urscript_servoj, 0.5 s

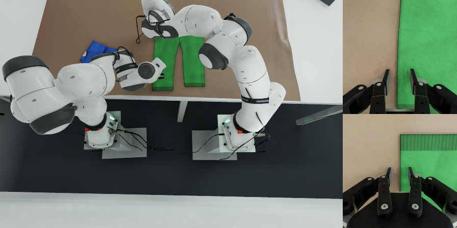R joints 50 42 -9 -83 -4 134 45, 567 105 24, 21 1 -98, 4 -100 0, 36. L joints -14 -23 -54 -167 8 162 -74, 243 103 23, 37 2 -93, 5 -100 0, 36. Camera -266 -4 1055, 27 -1 -96, 2 -100 1
servoj([0.8646, 0.7270, -0.1494, -1.4413, -0.0709, 2.3351, 0.7929]) # right
rq_move(149) # right
servoj([-0.2378, -0.4082, -0.9428, -2.9087, 0.1382, 2.8347, -1.2902]) # left
rq_move(149) # left

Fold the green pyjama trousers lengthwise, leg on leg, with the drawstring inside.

servoj([0.8631, 0.7139, -0.1486, -1.4572, -0.0685, 2.3335, 0.7895]) # right
rq_move(148) # right
servoj([-0.2476, -0.4195, -0.9382, -2.9121, 0.1350, 2.8253, -1.2886]) # left
rq_move(148) # left
